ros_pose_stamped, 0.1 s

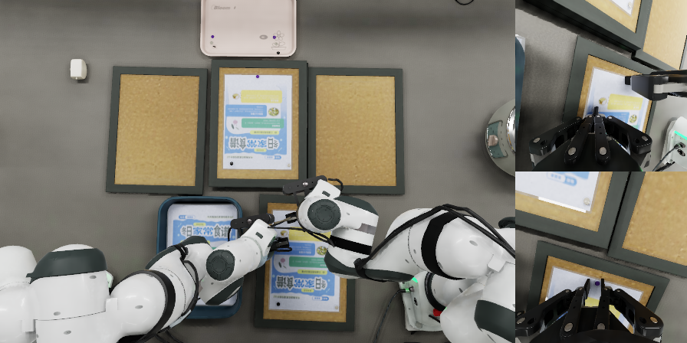R 195 -151 31, 0 0 -100, 25 -97 0, 27. L 111 -67 26, 9 -42 -90, 17 -89 43, 0. Camera 209 -1 1267, 9 0 -100, 0 -100 0
right_pose: {position: {x: 0.1949, y: -0.1514, z: 0.0312}, orientation: {x: 0.992, y: 0.127, z: -0.001, w: 0.001}}
right_gripper: {position: 0.0267}
left_pose: {position: {x: 0.1107, y: -0.0668, z: 0.0265}, orientation: {x: 0.971, y: 0.094, z: 0.023, w: 0.218}}
left_gripper: {position: 0.0001}

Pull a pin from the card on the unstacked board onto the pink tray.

right_pose: {position: {x: 0.1948, y: -0.1554, z: 0.0272}, orientation: {x: 0.992, y: 0.127, z: -0.001, w: 0.001}}
right_gripper: {position: 0.0261}
left_pose: {position: {x: 0.1107, y: -0.0649, z: 0.0214}, orientation: {x: 0.972, y: 0.094, z: 0.022, w: 0.216}}
